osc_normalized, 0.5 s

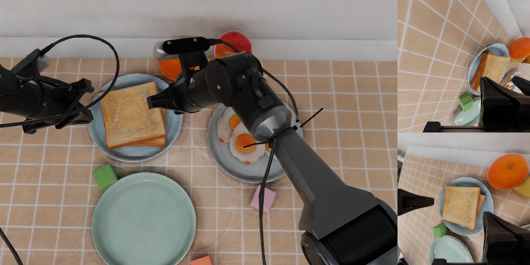R 461 50 70, 21 43 -88, 39 -86 -33, 0. L 428 210 69, 19 -41 -89, 41 -80 45, 0. Camera 157 -13 757, 34 2 -94, 5 -100 -1

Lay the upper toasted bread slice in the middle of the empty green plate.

[0.018, 0.039, -0.118, 0.000, 0.000, 0.000, 1.00, 0.029, -0.006, -0.129, -0.002, 0.001, -0.001, 1.00]
